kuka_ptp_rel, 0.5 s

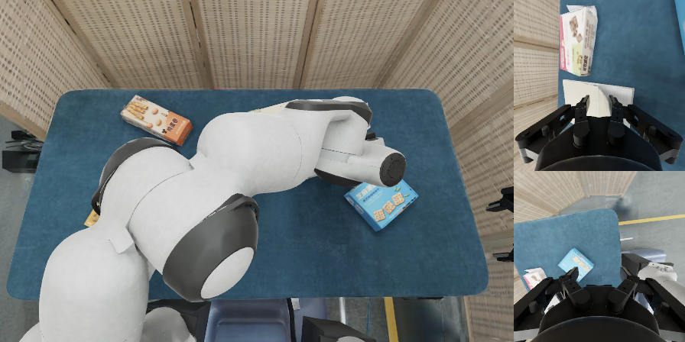R joints -9 -33 -17 -147 -9 114 25, 328 -424 318, -1 1 -100, -100 0 1, 85. L joints -19 41 -25 -102 70 132 -70, 574 -133 76, 49 24 -84, -76 -37 -54, 40. Camera 178 33 873, 35 4 -94, 14 -99 1

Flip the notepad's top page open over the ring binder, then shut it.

L: PTP_REL {A1 -0.25, A2 -0.05, A3 0.22, A4 0.17, A5 -0.21, A6 -0.25, A7 0.16}
L: GRIP(36.1)
